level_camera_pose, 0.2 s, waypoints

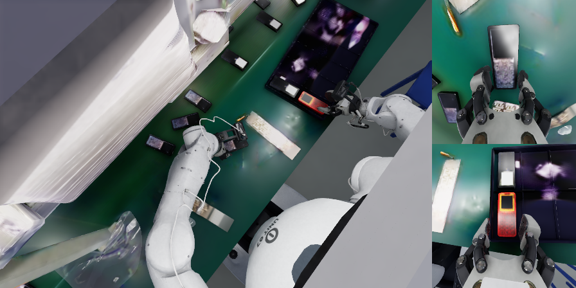R 445 887 357, -65 64 40, 54 3 84, 64. L 42 911 171, 41 90 13, 33 -1 -94, 54. Camera 952, 0 98 20, 100 0 0
R611722339435564540554503584064 L510728293541590513533499406054

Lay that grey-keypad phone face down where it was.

R601713333430564532551512585080 L512719290556580520546489412036
